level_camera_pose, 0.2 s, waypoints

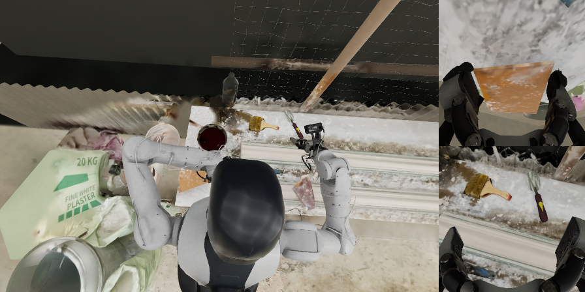R 419 929 366, -16 57 81, 98 0 20, 120. L -46 1109 211, -13 99 1, 26 4 -96, 87. Camera 1172, 1 95 32, 100 -1 0
R605732342484557581598500520120 L489777303487599501526504404087

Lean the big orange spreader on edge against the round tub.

L487775304492599510513511401071
